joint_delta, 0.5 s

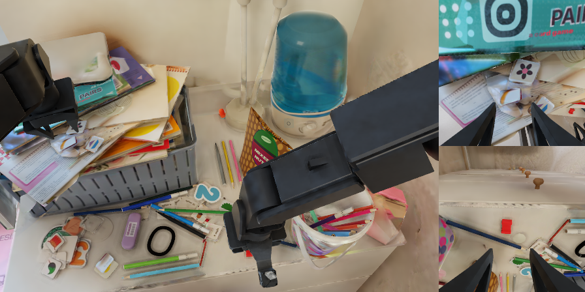R joints 86 173 -54 -93 9 53 -2, 411 -30 78, 13 2 -99, -2 100 1, 43. L joints 97 -34 -105 62 110 35 -72, 605 287 255, 12 -5 -99, 16 -98 7, 42. Camera 114 82 765, 62 -11 -78, -17 -98 0

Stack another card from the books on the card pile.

R501504503509495501501501 L500501490497500501497501
